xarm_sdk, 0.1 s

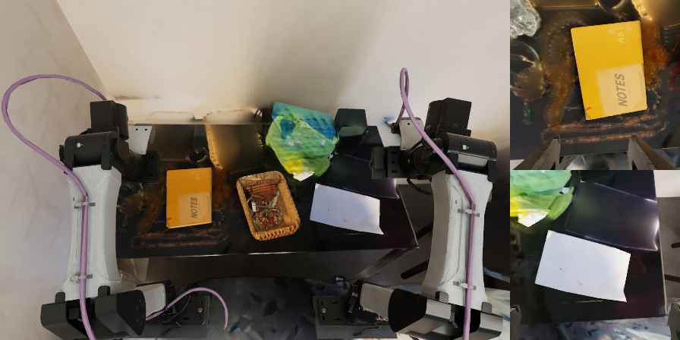R 280 -299 307, 48 -2 -88, 0 -100 2, 90. L 275 275 279, 40 -3 -91, -2 -100 2, 41. Camera -89 30 893, 52 -1 -86, 0 -100 1
right.set_servo_cartesian([280.2, -298.6, 307.0, 178.8, -28.6, 0.4])
right.set_gripper_position(850)
left.set_servo_cartesian([274.5, 275.0, 279.1, 178.4, -23.8, -0.6])
left.set_gripper_position(390)

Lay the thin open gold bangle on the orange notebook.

left.set_servo_cartesian([274.5, 245.2, 261.8, 178.7, -23.2, 0.7])
left.set_gripper_position(158)
